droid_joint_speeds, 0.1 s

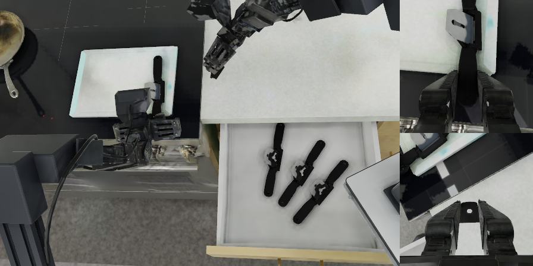R joints 13 37 12 58 27 -71, 466 -111 87, 28 46 -84, 56 -79 -25, 22. L joints -30 47 26 -12 -31 8, 442 65 26, 68 -28 -68, -38 -92 -1, 24. Camera 2 3 850, 39 -2 -92, -42 -90 -16

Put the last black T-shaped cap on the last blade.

[0.14, 0.14, -0.16, 0.62, 0.04, -1.03, 0.75, 0.00, 0.00, 0.00, 0.00, 0.00, 0.00, 0.81]
